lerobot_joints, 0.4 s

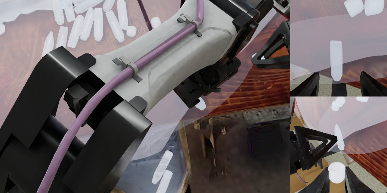R joints -22 113 67 -77 -48 -40, 266 -200 88, -6 83 -56, 2 -56 -83, 17. L joints -51 123 94 -61 0 -80, 254 -91 47, 0 -1 -100, 47 -88 1, 48. Camera 44 36 689, 31 -5 -95, -17 -98 0
{"right_j1.pos": -21.5, "right_j2.pos": 113.2, "right_j3.pos": 67.5, "right_j4.pos": -77.3, "right_j5.pos": -48.4, "right_j6.pos": -39.8, "right_grip.pos": 19, "left_j1.pos": -51.5, "left_j2.pos": 123.3, "left_j3.pos": 94.1, "left_j4.pos": -60.5, "left_j5.pos": 0.1, "left_j6.pos": -79.7, "left_grip.pos": 54}

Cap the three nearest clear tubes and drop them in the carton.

{"right_j1.pos": -21.5, "right_j2.pos": 113.2, "right_j3.pos": 67.5, "right_j4.pos": -77.4, "right_j5.pos": -48.5, "right_j6.pos": -39.9, "right_grip.pos": 0, "left_j1.pos": -51.4, "left_j2.pos": 123.6, "left_j3.pos": 93.4, "left_j4.pos": -60.3, "left_j5.pos": -0.1, "left_j6.pos": -79.7, "left_grip.pos": 54}
